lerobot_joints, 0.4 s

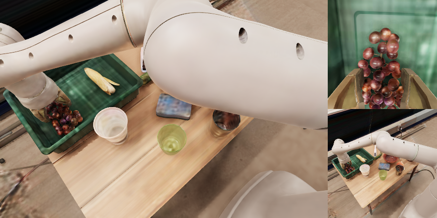R joints 42 75 20 28 -20 80 -127, 740 311 33, -1 1 -100, 2 -100 -1, 83. Camera 297 271 618, 33 -31 -89, -69 -72 -1
{"j1.pos": 42.4, "j2.pos": 75.4, "j3.pos": 20.0, "j4.pos": 28.2, "j5.pos": -20.1, "j6.pos": 80.1, "j7.pos": -126.6, "grip.pos": 52}

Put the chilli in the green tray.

{"j1.pos": 42.2, "j2.pos": 72.5, "j3.pos": 19.9, "j4.pos": 28.7, "j5.pos": -19.7, "j6.pos": 82.5, "j7.pos": -126.8, "grip.pos": 52}
